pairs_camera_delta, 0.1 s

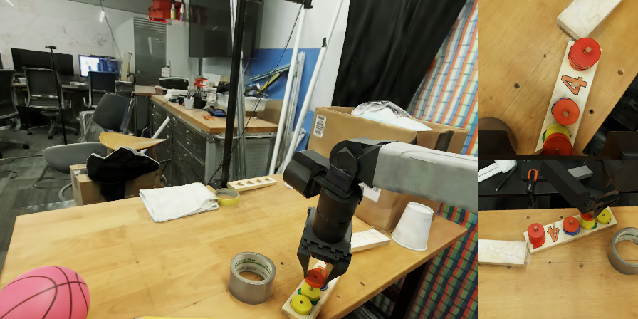R 142 218 486, 2 77 64, 92 24 -32, 30. Camera 409, 10 -94 -32

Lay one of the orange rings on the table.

position x=+2 y=-29 z=-3 rotation rx=+2.2 ry=+0.1 rz=+2.0 grip=-10
